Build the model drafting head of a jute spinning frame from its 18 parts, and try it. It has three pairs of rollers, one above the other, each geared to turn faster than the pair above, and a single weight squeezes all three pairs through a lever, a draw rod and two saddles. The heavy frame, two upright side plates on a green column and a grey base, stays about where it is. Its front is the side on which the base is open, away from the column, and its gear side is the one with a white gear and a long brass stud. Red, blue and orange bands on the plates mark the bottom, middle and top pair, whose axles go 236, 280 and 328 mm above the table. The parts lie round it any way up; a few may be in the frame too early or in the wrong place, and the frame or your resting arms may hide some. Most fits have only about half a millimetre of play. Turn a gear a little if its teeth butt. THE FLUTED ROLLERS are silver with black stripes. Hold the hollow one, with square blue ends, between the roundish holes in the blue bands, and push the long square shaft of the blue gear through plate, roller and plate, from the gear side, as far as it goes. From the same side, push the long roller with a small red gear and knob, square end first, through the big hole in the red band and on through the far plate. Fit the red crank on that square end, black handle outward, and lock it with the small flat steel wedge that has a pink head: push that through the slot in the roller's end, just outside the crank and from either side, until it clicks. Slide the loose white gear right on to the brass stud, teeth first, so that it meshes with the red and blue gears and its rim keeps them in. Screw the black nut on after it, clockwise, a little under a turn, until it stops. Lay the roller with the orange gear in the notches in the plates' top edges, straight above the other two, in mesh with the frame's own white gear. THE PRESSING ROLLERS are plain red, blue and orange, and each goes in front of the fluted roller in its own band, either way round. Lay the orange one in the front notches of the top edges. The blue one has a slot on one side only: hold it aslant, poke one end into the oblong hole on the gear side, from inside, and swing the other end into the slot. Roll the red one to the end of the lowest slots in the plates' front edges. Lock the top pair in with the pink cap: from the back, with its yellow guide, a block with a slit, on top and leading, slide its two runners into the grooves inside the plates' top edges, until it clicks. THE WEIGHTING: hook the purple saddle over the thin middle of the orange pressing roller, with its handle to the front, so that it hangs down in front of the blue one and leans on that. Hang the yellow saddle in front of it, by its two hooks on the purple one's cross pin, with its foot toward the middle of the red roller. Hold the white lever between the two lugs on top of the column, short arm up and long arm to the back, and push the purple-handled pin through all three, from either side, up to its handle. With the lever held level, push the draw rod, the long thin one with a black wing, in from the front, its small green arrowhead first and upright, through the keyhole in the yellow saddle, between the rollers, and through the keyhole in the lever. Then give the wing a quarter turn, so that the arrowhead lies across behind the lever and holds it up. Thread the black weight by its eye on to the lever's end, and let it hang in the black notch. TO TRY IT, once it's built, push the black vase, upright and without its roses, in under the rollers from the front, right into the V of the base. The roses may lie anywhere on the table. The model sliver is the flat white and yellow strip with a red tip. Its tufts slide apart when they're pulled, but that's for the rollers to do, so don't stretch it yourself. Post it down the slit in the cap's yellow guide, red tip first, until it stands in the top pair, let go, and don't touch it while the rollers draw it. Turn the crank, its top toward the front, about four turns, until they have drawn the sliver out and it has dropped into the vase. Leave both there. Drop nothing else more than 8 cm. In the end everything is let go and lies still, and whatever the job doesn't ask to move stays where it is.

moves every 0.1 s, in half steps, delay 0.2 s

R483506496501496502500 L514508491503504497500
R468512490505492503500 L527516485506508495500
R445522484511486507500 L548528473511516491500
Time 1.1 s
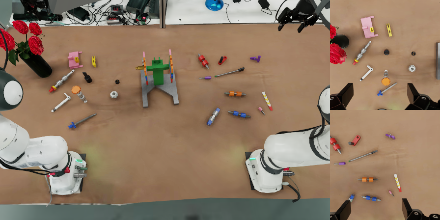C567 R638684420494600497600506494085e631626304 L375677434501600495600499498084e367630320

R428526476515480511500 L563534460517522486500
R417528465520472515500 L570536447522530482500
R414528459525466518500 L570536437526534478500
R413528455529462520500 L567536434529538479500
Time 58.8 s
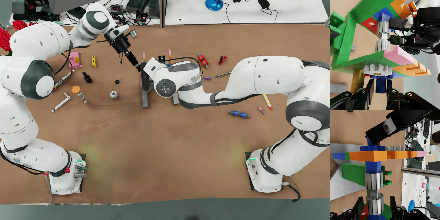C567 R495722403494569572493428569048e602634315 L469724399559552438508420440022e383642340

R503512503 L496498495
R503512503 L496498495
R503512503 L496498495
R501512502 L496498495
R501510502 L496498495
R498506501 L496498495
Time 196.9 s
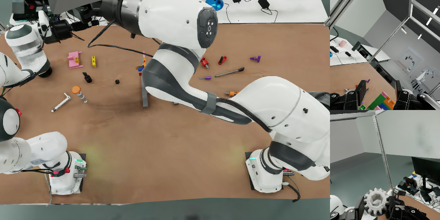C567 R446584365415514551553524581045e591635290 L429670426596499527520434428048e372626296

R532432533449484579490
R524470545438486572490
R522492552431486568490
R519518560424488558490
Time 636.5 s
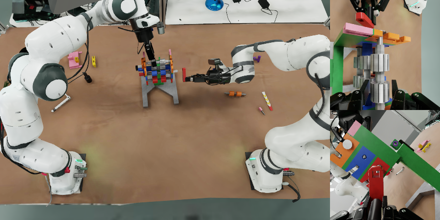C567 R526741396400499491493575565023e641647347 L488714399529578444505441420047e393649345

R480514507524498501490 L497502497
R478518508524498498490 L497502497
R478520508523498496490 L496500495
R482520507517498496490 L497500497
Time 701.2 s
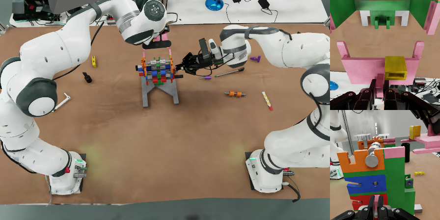C567 R514728405405528488489505599010e626636333 L487703437495587549400500490013e394639330

R500500500500500500521
R496494498498498501511
R487486497
R485482497
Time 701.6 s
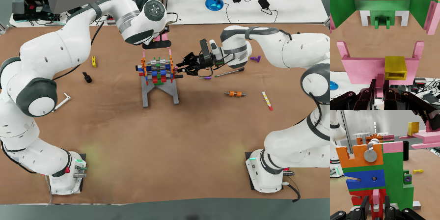C567 R516730405405529489490505599030e626636333 L487703437495587549400500490013e394639330

R485482497
R485482497
R486482499
R486482499
R490484501
R492486499
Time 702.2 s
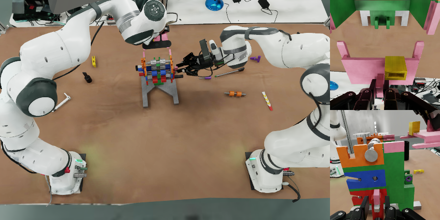C567 R515730405405529489490505599030e626636333 L487703437495587549400500490013e394639330

R494488499
R494488499
R494488499
R494488499
R494488499
R497490500
R498494501
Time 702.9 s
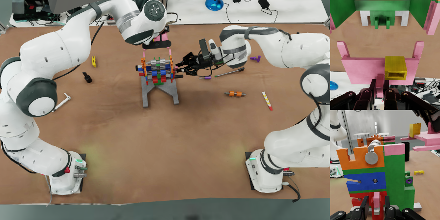C567 R514729405405528488489505599030e626636333 L487703437495587549400500490013e394639330

hold
hold
hold
hold
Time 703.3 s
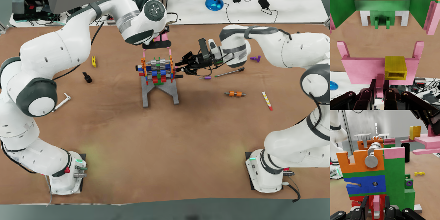C567 R513728405405528488489505599030e626636333 L487703437495587549400500490013e394639330

R516498500
R528494503
R541490505
R548488504
R557486502
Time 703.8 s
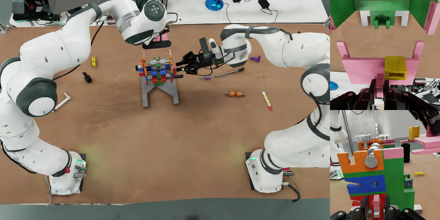C567 R515727406404527488489506599030e627636333 L487703437495587549400500490013e394639330

R563486497
R575492493496496480534
R585500487492492465534
R588506484487490453533
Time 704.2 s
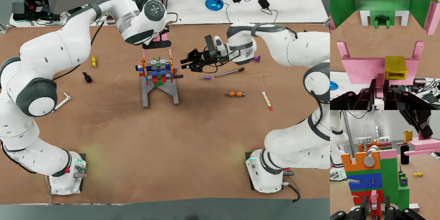C567 R523726408404526486488507599030e629635331 L487703437495587549400500490013e394639330

R584504485489490449521
R583510488489492449509
R586516488489492449500
R591524487490494451500
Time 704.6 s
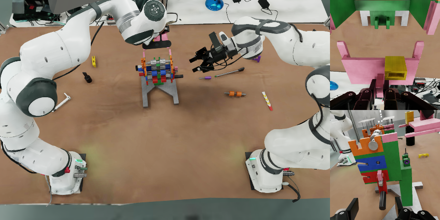C567 R535729407415547477484518597064e629633327 L487703437495587549400500490013e394639330

R593528487493494451500
R569518489496496464500
R568518488498498463500
R571520485497496459500
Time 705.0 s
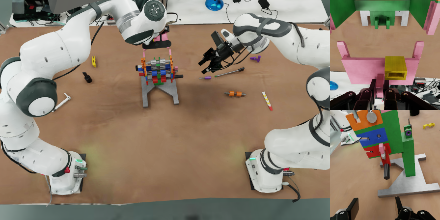C567 R548734405429564471486527595064e629632325 L487703437495587549400500490013e394639330

R581526485499496452500
R585528484500498450500
R559514487502498465500
R561516486503498463500
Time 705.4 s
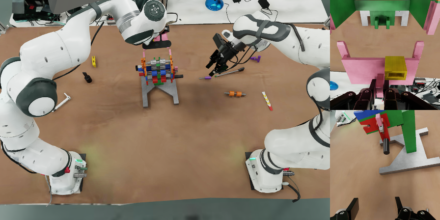C567 R560740404446578468491532594064e628632324 L487703437495587549400500490013e394639330

R570522484504498458500
R581532482507500452500
R586536481510500453500
R568528482511500463500
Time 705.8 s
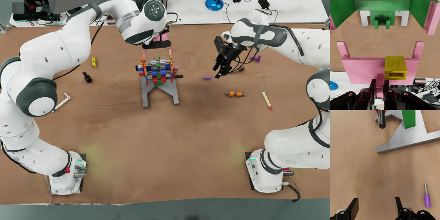C567 R570745404463587468497534594064e628631323 L487703437495587549400500490013e394639330

R571530482515500464500
R575534484518500462500
R565530485516500466500
R568534482517498467500
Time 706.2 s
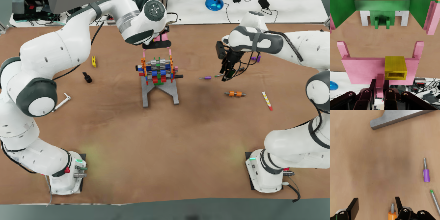C567 R581750402481594470503531595064e627631322 L487703437495587549400500490013e394639330

R572536484519498466500
R571536485520498468500
R574540483523498468500
R574542483526496468500
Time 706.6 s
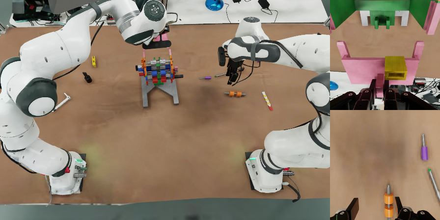C567 R591757401498597476508525597064e626630320 L487703437495587549400500490013e394639330

R568538482523496471500
R560536481522496474500
R548530483522496479500
R541524487522496482500
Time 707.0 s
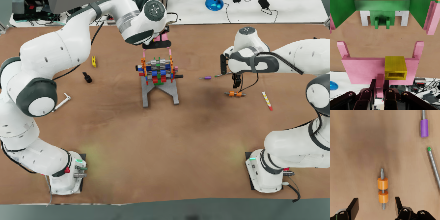C567 R601765400513598484510515598064e626630319 L487703437495587549400500490013e394639330

R534518487518496485500
R525508490514496488500
R518506490512496493500
R513504494509496495500
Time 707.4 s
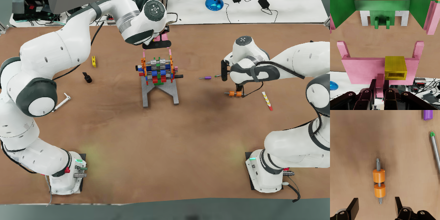C567 R606770399522597491510507599064e626630319 L487703437495587549400500490013e394639330

R511508494510496497500
R511510494510496497500
R509514492509496498500
R506514492507498496500
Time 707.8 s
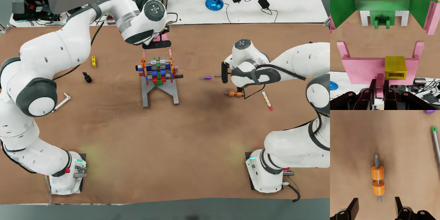C567 R608771399524597494509504599064e626630319 L487703437495587549400500490013e394639330

R505510493506498498500
R499508496
R497506497
R497504497
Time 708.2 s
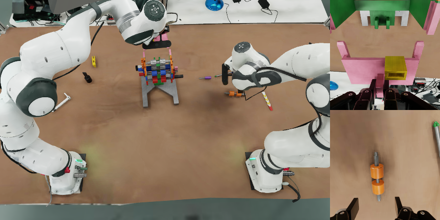C567 R609773398526596495509502600064e626630319 L487703437495587549400500490013e394639330

R497504497
R497504497
R497504497
R497504497
R497504497
R499500496
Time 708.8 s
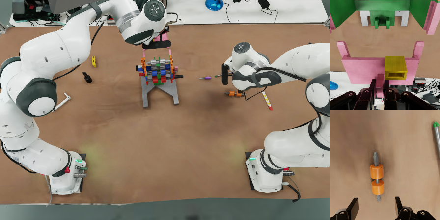C567 R609773398526597496509502600064e626630319 L487703437495587549400500490013e394639330

hold
R502496499
R503496500
R503496500
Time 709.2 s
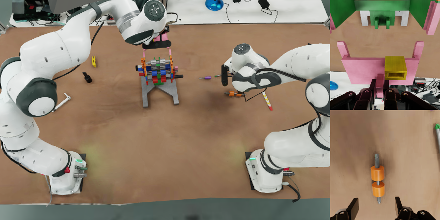C567 R608774398525597496508502600064e626630320 L487703437495587549400500490013e394639330

R509514498
R516534497
R519550497
R517558496499502498500
R512554498
R507546499
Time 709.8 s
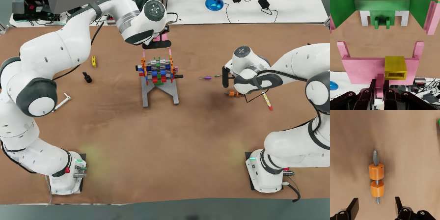C567 R612779398527596498508500600064e627631322 L487703437495587549400500490013e394639330

R503534503
R502524506
R502518509
R501516510
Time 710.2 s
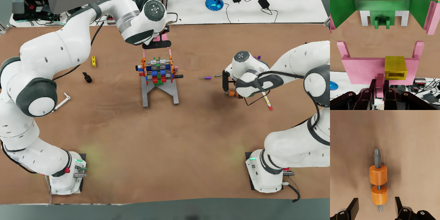C567 R613785396527596497509501600064e629633328 L487703437495587549400500490013e394639330

R502516512
R502518512
R501514510
R499510511
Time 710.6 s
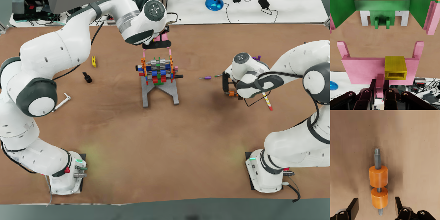C567 R614787396527596497508501600064e629634330 L487703437495587549400500490013e394639330

R498506510
R497502513
R497500513
R497500513
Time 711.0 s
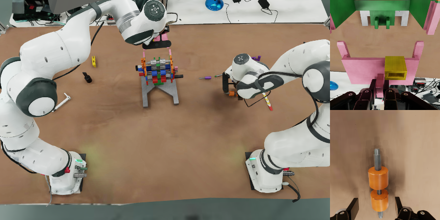C567 R614789396527596496509501600064e630635331 L487703437495587549400500490013e394639330

R498500510
R498500510
R499500508
R501500507
R499500506
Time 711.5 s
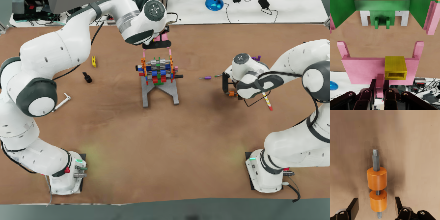C567 R614789397527596497509501600064e630635331 L487703437495587549400500490013e394639330

R499500506
R499500506
R499500506
R499500506
R499500506
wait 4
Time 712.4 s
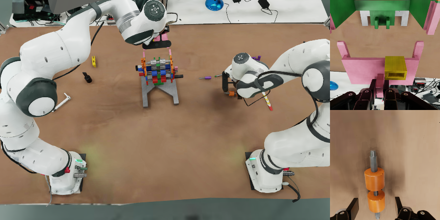C567 R613789398526596497509501600064e630635332 L487703437495587549400500490013e394639330

hold
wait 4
R502498499500500500460
R502498499500500500460
R502498499500500500460
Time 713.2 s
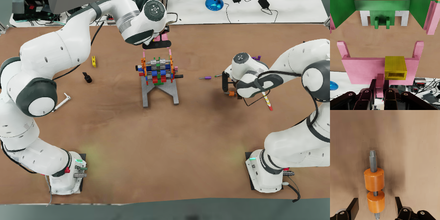C567 R614789398526596497509501600056e630636332 L487703437495587549400500490013e394639330

R502498499500500500460
R502498499500500500467
R502498499500500500471
R502498499500500500471
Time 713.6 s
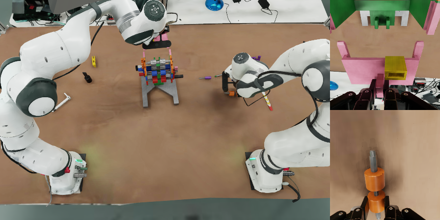C567 R614789398527596497509501600030e630636332 L487703437495587549400500490013e394639330

R502498499500500500471
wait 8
R500484500
R500472500
R500456500
R499444498
R496428485
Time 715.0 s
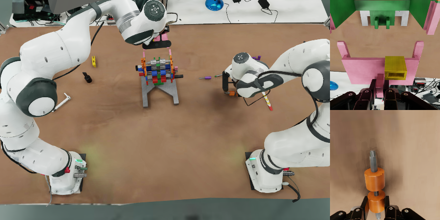C567 R614787398527596497510501600030e629635330 L487703437495587550400500490013e394639330

R494420471
R488406445
R483396423
R473386405
